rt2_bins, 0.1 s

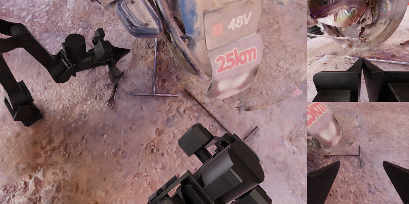R 352 -262 428, 75 0 -66, 1 -100 1, 86. L 398 222 237, 95 -20 -22, -26 -93 -27, 0. Camera 170 -224 912, 25 31 -92, 79 -62 0

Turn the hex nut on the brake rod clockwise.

0 128 128 128 128 128 128 0 142 122 129 128 120 124 255
